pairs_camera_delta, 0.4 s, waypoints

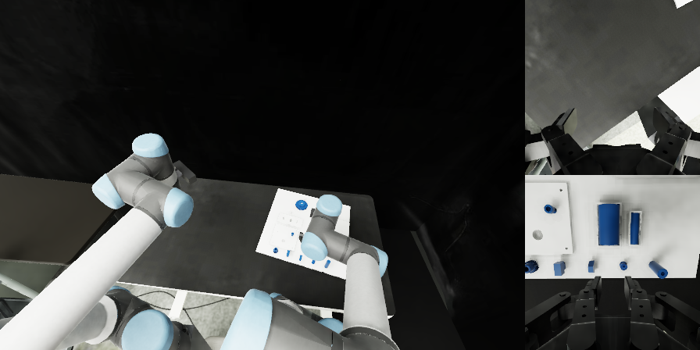R 199 295 921, -3 71 71, 95 23 -20, 27. L -291 122 794, -3 68 73, 71 53 -47, 85. Camera 964, 3 -70 -71

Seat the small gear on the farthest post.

R: position x=-120 y=-17 z=+40 rotation rx=+0.2 ry=-0.4 rz=-0.2 grip=+1 | L: position x=+0 y=+0 z=+0
